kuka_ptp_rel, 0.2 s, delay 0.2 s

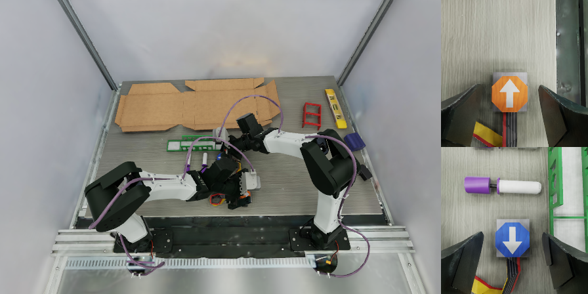R joints 34 111 66 -6 -42 -40, 309 26 40, 0 81 -59, 100 -1 -1, 72. L joints -59 94 40 13 25 20, 152 -58 38, -1 -81 -59, -100 0 1, 71. Camera -112 24 853, 50 1 -87, -1 -100 -2

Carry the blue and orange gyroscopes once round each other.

R: PTP_REL {A1 -0.06, A2 0.11, A3 0.16, A4 -0.07, A5 -0.04, A6 -0.11}
R: GRIP(30.2)
L: PTP_REL {A1 0.00, A2 0.00, A3 -0.01, A4 0.03, A5 -0.05, A6 0.01}
L: GRIP(29.1)
